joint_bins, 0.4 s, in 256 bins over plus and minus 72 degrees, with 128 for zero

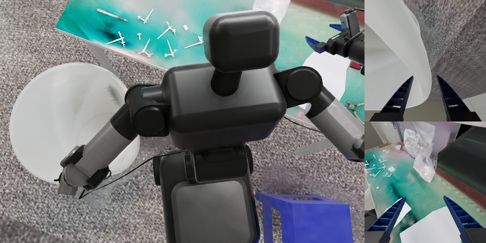R joints 62 -47 -70 -129 57 -59 45, 233 -424 227, 74 29 -60, 35 -94 -3, 102. L joints 38 57 -23 -54 -59 -6 81, -129 648 -218, 2 31 -95, -100 7 0, 62. Camera -244 145 1175, 23 -3 -97, -14 -99 0

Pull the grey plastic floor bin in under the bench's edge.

128 128 128 128 128 128 128 255 126 136 114 123 130 136 116 46
